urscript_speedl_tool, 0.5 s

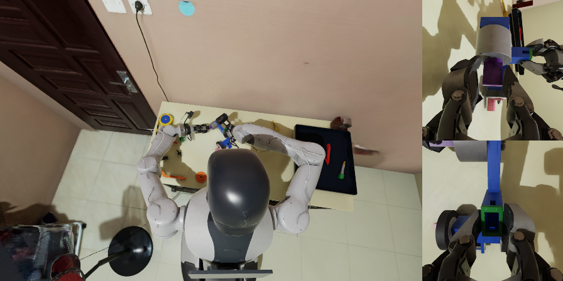R 86 1129 473, -35 85 40, 77 2 64, 24. L -36 1159 509, 95 21 21, 26 -94 -23, 24. Camera 1227, -1 94 34, 100 1 0

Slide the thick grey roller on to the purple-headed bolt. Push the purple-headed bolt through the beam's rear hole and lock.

speedl(in_tool([0.000, 0.000, 0.000, 0.00, 0.00, 0.00]), a=5) # right
rq_move(255) # right
speedl(in_tool([-0.001, 0.007, -0.001, 0.34, 0.01, 0.60]), a=5) # left
rq_move(255) # left
